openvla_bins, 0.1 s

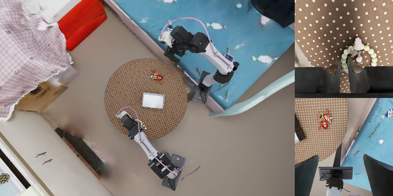R 152 -258 1138, -45 -5 89, 36 -93 13, 87. L -97 194 1376, -24 -9 97, 71 -70 11, 11. Camera 1405, -1 -12 -99

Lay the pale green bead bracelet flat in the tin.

128 128 128 128 128 128 255 128 128 128 128 128 128 8
